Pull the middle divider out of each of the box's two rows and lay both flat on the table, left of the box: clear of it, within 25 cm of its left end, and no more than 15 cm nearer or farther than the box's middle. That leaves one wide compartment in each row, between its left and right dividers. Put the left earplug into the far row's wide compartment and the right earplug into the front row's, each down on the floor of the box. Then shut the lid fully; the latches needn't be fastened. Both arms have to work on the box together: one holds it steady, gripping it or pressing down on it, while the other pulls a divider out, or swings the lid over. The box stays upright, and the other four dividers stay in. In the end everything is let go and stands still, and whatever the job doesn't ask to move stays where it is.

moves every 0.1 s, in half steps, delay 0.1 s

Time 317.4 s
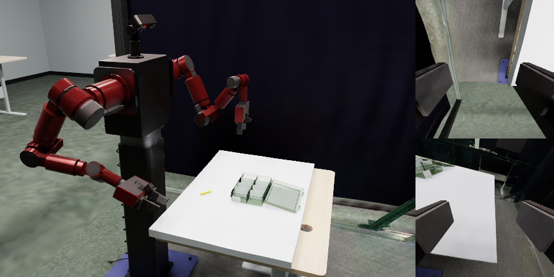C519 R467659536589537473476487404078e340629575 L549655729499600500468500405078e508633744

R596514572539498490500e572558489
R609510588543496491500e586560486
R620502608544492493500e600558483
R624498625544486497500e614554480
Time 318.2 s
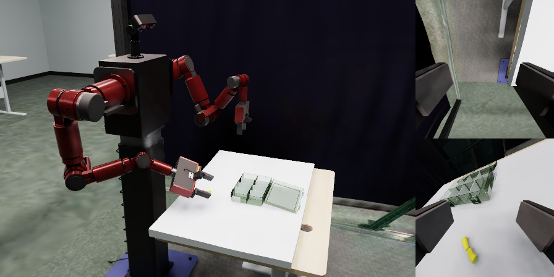C519 R512662587589545512490545411078e384648568 L549655729499600500468500405078e508633744

R578476640510476516500e651492475
R565480621500480519500e649476476
R552486596492486518500e643462478
R544490567483490519500e635450479
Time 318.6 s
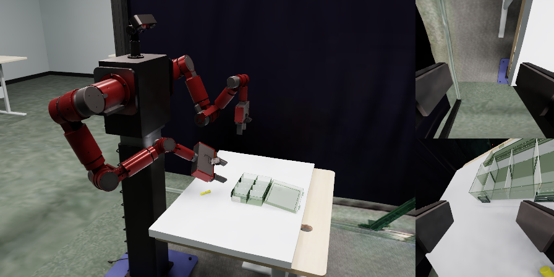C519 R525660613578557525495547412078e414644563 L549655729499600500468500405078e508633744

R540494534476496517500e624438485
R540490505471504515500e613430489
R537488480468510512500e601426491
R538480463467514508500e587424494
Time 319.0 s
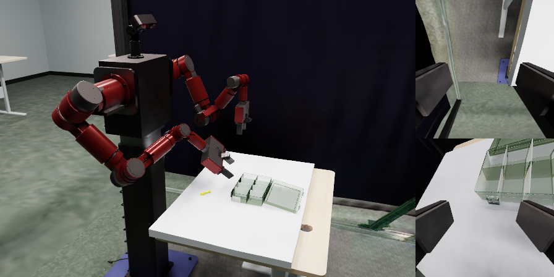C519 R532660615569571511487527405078e438631560 L549655729499600500468500405078e508633744

R537474448469518503500e571426498
R535466445472518499500e559432498
R531464444474518499500e547440500
R525464451480516499500e535450502
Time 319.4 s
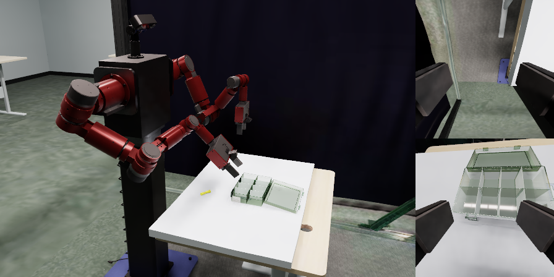C519 R538656603567573486473506404078e451618560 L549655729499600500468500405078e508633744

R519470463487512498500e523464500
R511480479492506496500e513478502
R505492492e504492501
R501498497
